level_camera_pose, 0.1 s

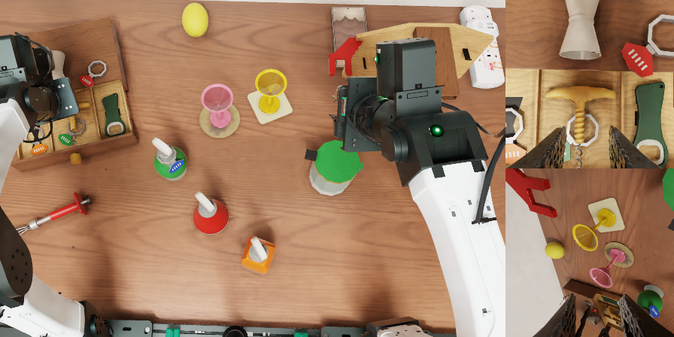R 137 611 311, -27 79 55, -3 57 -82, 29. L -373 761 396, -12 87 47, 96 -3 29, 31. Camera 869, 0 95 32, 100 0 0
R534653328473579555497557418029 L407690349488587547596497529031

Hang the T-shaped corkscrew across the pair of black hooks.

R534653328473579555498557418030 L405690350489586550596496528030
